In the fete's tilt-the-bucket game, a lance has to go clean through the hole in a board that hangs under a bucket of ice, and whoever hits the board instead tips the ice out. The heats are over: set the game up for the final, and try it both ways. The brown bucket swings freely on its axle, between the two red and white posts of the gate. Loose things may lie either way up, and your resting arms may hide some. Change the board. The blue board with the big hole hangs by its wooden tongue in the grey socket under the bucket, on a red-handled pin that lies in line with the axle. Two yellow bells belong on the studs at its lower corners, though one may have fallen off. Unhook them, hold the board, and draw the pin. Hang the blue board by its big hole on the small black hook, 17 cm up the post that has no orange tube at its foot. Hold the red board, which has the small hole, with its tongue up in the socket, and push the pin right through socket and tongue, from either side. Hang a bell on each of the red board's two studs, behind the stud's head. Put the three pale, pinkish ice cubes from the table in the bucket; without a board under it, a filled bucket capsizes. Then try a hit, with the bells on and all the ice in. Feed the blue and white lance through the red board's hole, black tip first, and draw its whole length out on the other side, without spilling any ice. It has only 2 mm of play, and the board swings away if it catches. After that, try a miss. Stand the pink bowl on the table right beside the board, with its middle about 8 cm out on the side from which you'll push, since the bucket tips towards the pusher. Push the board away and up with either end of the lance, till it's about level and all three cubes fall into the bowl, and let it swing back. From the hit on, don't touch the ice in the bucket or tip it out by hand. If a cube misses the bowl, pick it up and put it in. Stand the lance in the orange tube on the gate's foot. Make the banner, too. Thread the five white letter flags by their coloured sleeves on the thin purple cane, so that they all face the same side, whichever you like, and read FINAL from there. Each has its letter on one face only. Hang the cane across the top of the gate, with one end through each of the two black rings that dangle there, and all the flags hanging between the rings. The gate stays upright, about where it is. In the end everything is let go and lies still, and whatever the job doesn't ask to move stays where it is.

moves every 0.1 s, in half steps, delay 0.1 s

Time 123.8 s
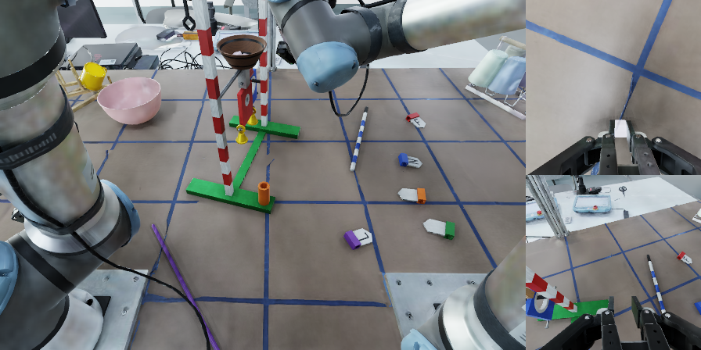C547 R533588415527570566593499462028 L383643342500600500593500536018

R613684416533500488500 L500500500500500500482
R612678400524500490500 L500500500500500500482
R607662383516498493500
R602650373510498496500
R591622373504496499500
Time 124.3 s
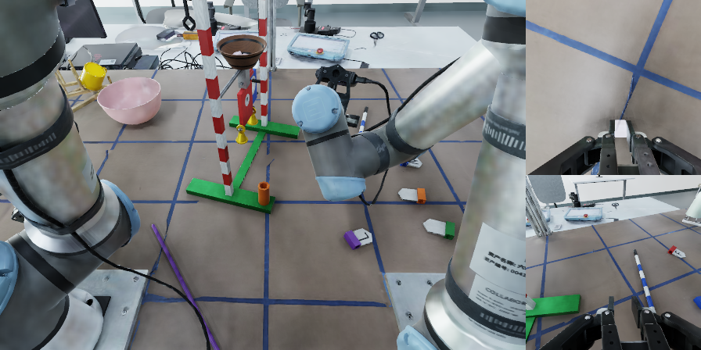C547 R549616401531558576593500463028 L383643342500600500593500536018

R578600377
R561572399
R547550419
R529530447
R519516468
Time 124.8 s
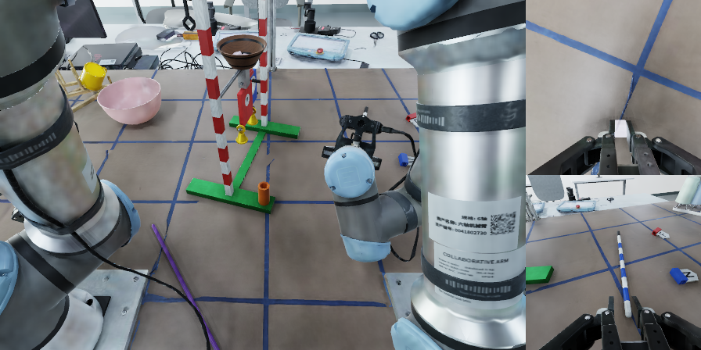C547 R559628386529557576593500464028 L383643342500600500593500536018

R509508483
R506504492
R503502497
hold
hold
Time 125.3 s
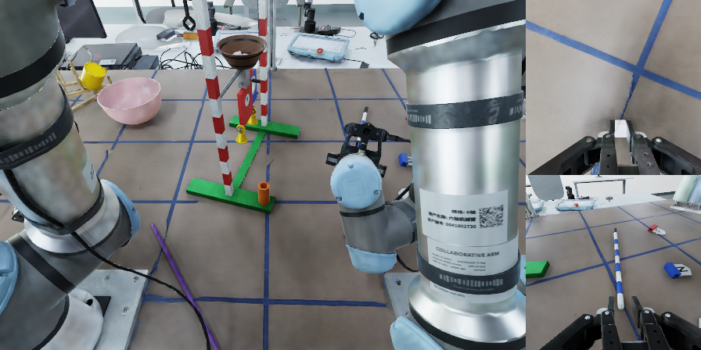C547 R560629384529557576593500464028 L383643342500600500593500536018

hold
L500480500
L500460500
L511426509499504499490
L518398519499508496490
L550382540496518490490
L578374561495526486490
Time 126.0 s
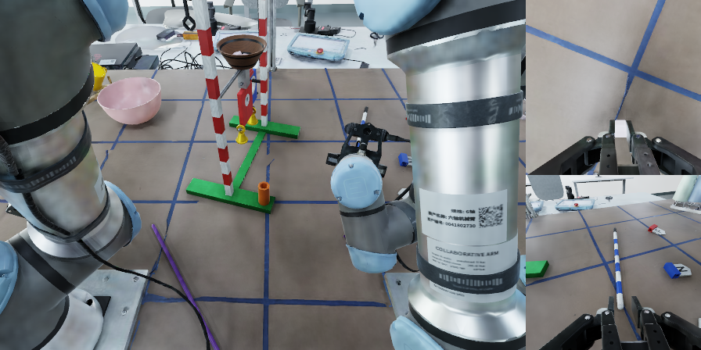C547 R560629384529558576593500464028 L385634343501600500594499534018

L608370577493534484490
L629368587493540484490
L644370594496540487490
L653370597497540491490
L657370599501538496490
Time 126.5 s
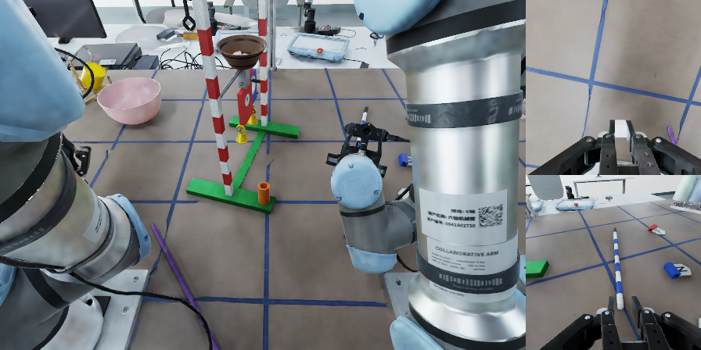C547 R560629384529558576593500464028 L402615356508600496599493516018

L657370599503536497490
L657366596506532500490
L655362594506530500490
L654358587506526500490
L653354583506524500490
